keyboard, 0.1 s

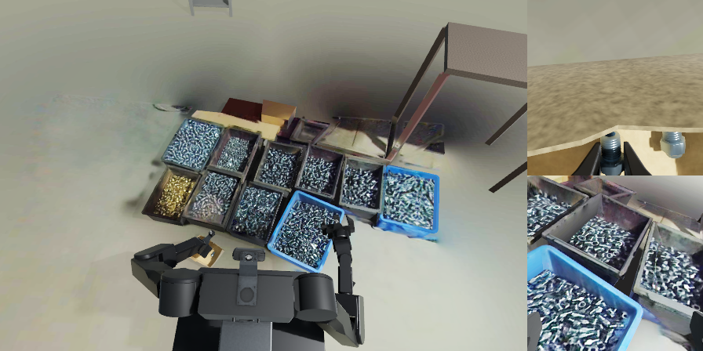R 360 1240 569, 5 36 93, 96 -27 6, 99. L -300 1551 516, 11 98 17, 81 1 -59, 15. Camera 1577, 1 84 55, 100 -1 0

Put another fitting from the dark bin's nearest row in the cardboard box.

L> x15
